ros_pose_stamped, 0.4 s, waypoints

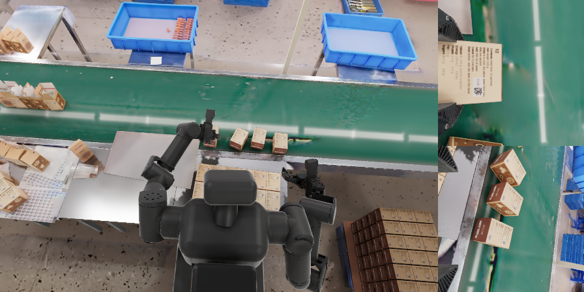R 378 -328 209, 79 22 -58, 27 -96 0, 108. L 596 98 73, 47 -5 -88, -9 -100 1, 69. Camera -185 15 1343, 49 2 -87, 7 -100 1
right_pose: {position: {x: 0.3775, y: -0.3284, z: 0.2085}, orientation: {x: -0.880, y: -0.122, z: -0.455, w: 0.063}}
right_gripper: {position: 0.1080}
left_pose: {position: {x: 0.5958, y: 0.0977, z: 0.0733}, orientation: {x: 0.969, y: -0.042, z: 0.242, w: 0.016}}
left_gripper: {position: 0.0687}

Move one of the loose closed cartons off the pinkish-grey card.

left_pose: {position: {x: 0.6040, y: 0.0870, z: 0.0610}, orientation: {x: 0.969, y: -0.044, z: 0.242, w: 0.014}}
left_gripper: {position: 0.0587}
